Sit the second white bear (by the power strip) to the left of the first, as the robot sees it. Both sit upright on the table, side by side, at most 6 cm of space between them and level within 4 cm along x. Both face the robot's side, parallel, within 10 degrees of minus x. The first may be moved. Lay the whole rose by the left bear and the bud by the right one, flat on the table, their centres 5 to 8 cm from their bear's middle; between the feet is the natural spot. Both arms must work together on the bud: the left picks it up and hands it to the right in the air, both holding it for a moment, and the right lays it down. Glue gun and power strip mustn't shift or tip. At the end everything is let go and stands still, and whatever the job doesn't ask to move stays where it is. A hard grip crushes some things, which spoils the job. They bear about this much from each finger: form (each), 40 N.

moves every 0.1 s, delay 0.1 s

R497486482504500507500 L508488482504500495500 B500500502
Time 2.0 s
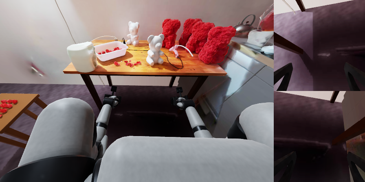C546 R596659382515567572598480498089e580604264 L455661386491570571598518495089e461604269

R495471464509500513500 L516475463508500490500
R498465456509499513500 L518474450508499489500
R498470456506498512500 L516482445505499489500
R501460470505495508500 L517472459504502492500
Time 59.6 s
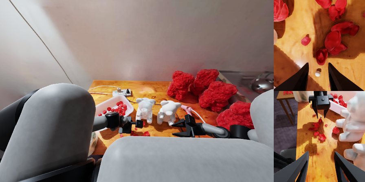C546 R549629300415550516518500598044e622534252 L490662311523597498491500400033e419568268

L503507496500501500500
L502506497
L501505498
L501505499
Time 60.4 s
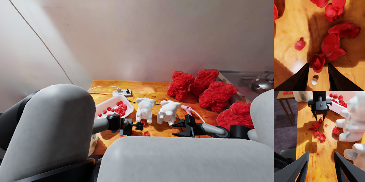C546 R549629300415550516518500598044e622534252 L491666309523597497490499401033e420570268

hold
hold
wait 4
L500500500500500500495
L500499500500500500495
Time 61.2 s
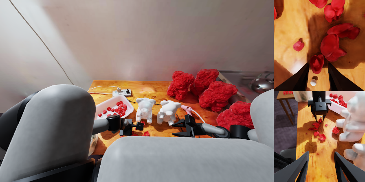C546 R549629300415550516518500598044e622534252 L491666309523597497490499401032e420571267

L500499500500499500495
L500499500500500500495
L500500500500500500495
L500499500500500500495
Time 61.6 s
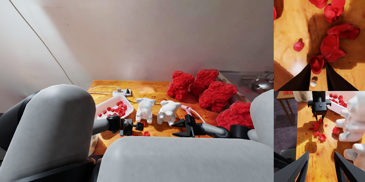C546 R549629300415550516518500598044e622534252 L491666309524597497490499401024e420571267

L500499500500500500495
L500499500500500500495
L499499500500500500495
L499499500500500500495
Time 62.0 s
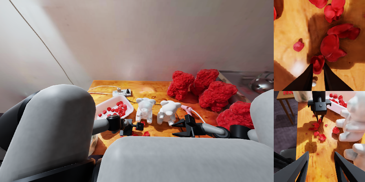C546 R549629300415550516518500598044e622534252 L491666309524597497490499401016e420571267

L500500500500500500495
L500499500500500500495
L500499500500500500495
L500500500500500500495
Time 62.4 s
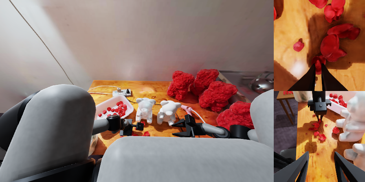C546 R549629300415550516518500598044e622534252 L491666309524597497490499401009e420571267

L500500500500500500495
L500499500500500500495
L500499500500500500495
L500500500500500500509
hold
